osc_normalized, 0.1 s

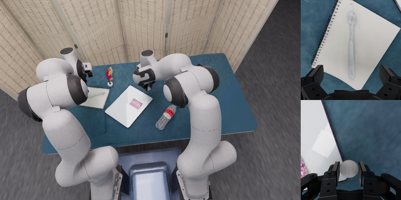R 583 -23 83, -2 0 -100, 56 -83 -2, 28. L 577 408 142, 0 0 -100, -97 -26 -1, 85. Camera -166 -17 1122, 52 -1 -85, -5 -100 -2

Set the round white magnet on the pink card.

[-0.034, 0.042, 0.002, 0.007, 0.005, -0.037, 0.67, 0.000, 0.000, 0.000, 0.000, 0.000, 0.000, -1.00]
